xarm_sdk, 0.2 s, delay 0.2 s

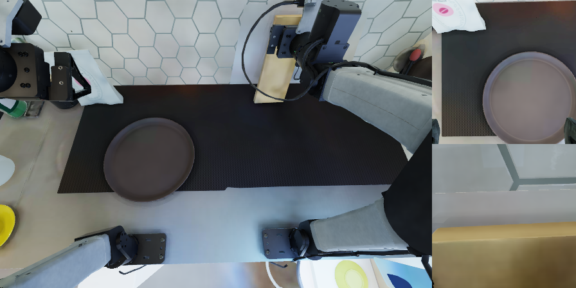R 526 -218 227, 96 3 -27, 2 -100 -1, 95. L 278 270 301, 46 1 -89, -1 -100 -2, 98. Camera 54 1 549, 40 -2 -92, -3 -100 1
right.set_servo_cartesian([526.0, -218.1, 226.6, -177.1, -74.2, -1.4])
right.set_gripper_position(823)
left.set_servo_cartesian([277.7, 270.3, 300.6, -179.0, -27.6, -1.2])
left.set_gripper_position(850)

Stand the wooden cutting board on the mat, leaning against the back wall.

right.set_servo_cartesian([529.2, -219.0, 224.9, -173.3, -74.5, -6.1])
right.set_gripper_position(850)
left.set_gripper_position(343)
